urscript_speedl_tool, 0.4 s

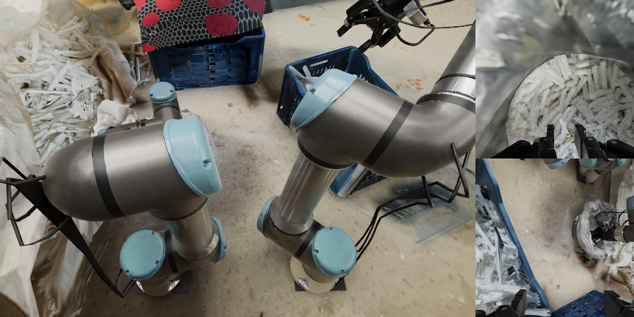R 307 477 667, -58 82 -1, -82 -58 -2, 88. L -201 881 570, 1 100 0, -74 0 -67, 27. Camera 934, 1 85 53, 100 -1 0

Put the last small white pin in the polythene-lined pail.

speedl(in_tool([0.000, 0.000, 0.000, 0.00, 0.00, 0.00]), a=5) # right
rq_move(1) # right
speedl(in_tool([-0.002, -0.001, -0.213, 0.00, 0.00, 0.02]), a=5) # left
rq_move(175) # left
